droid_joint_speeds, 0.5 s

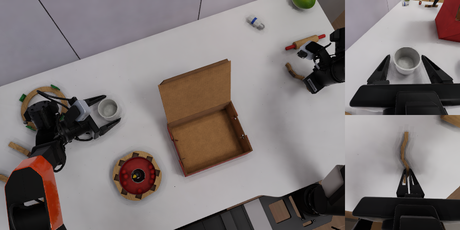R joints -24 112 -69 34 10 -39, 330 -447 14, 24 6 -97, 27 -96 1, 6. L joints -6 133 -71 -19 -63 41, 455 136 26, 23 -91 -34, -97 -25 1, 80. Camera 171 51 843, 24 -9 -97, -36 -93 0

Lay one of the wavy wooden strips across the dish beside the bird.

[0.03, -0.11, -0.11, 0.22, 0.06, 0.03, 1.00, 0.00, 0.00, 0.00, 0.00, 0.00, 0.00, 0.17]
